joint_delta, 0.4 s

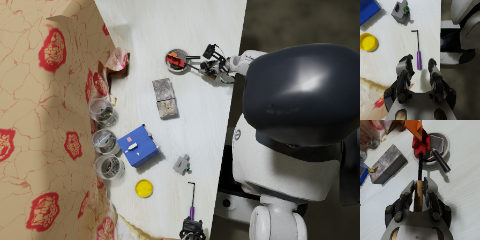R joints -135 -72 118 -123 -40 -4 24, 282 -404 87, 83 0 -56, -20 -94 -30, 22. L joints 84 8 -37 -109 75 -31 32, 187 305 112, 3 -74 -67, -100 -5 1, 38. Camera 269 191 1206, 6 -27 -96, -98 -20 0

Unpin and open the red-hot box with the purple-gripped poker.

R484516445459313533482478 L500500500500500500500501
